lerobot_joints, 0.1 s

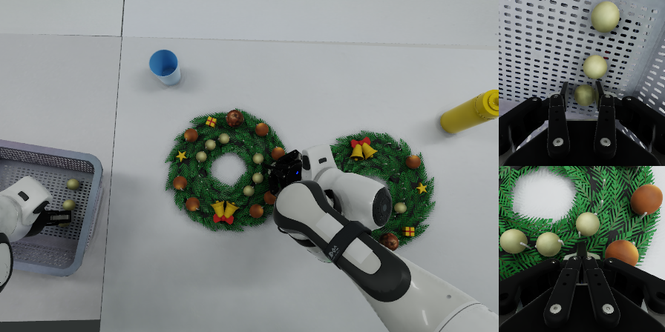R joints 8 19 25 -124 70 170 -97, 556 -58 31, 30 54 -79, 87 -48 0, 0. L joints 0 -15 3 -150 1 137 1, 415 457 60, 0 0 -100, 8 -100 0, 37. Camera 435 1 867, 15 -1 -99, 2 -100 1
{"right_j1.pos": 8.1, "right_j2.pos": 19.3, "right_j3.pos": 24.6, "right_j4.pos": -124.1, "right_j5.pos": 70.4, "right_j6.pos": 169.6, "right_j7.pos": -97.3, "right_grip.pos": 0, "left_j1.pos": 0.2, "left_j2.pos": -14.6, "left_j3.pos": 2.6, "left_j4.pos": -150.4, "left_j5.pos": 1.4, "left_j6.pos": 137.2, "left_j7.pos": 0.7, "left_grip.pos": 42}

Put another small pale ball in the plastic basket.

{"right_j1.pos": 8.1, "right_j2.pos": 21.1, "right_j3.pos": 24.4, "right_j4.pos": -123.6, "right_j5.pos": 70.2, "right_j6.pos": 170.0, "right_j7.pos": -98.0, "right_grip.pos": 0, "left_j1.pos": 0.2, "left_j2.pos": -14.6, "left_j3.pos": 2.5, "left_j4.pos": -150.2, "left_j5.pos": 1.4, "left_j6.pos": 136.6, "left_j7.pos": 0.5, "left_grip.pos": 42}
